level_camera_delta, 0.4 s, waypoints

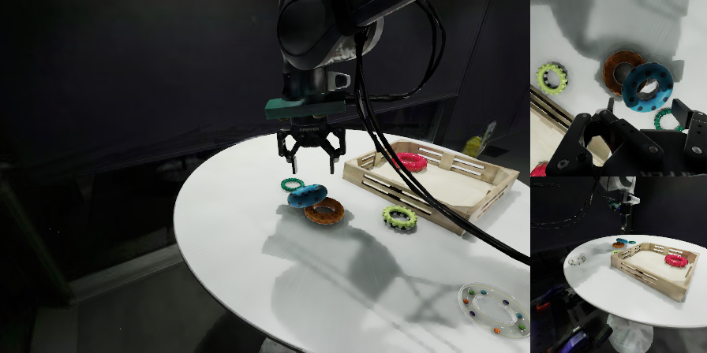R 98 275 506, 10 99 -11, -94 13 32, 81. Camera 365, -2 49 87, 100 4 0

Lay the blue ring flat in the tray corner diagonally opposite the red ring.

R502498499500501500497
